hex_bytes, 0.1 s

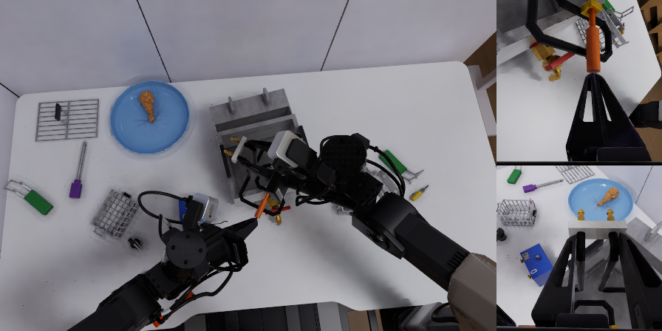R 1 575 182, -84 34 42, 44 0 90, 33. L 9 662 73, 72 47 51, 67 -66 -33, 0. Camera 837, 0 96 27, 100 0 0

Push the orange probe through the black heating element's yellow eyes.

7FB8178007E67E3809FFF81E7FF82D800800800FFF
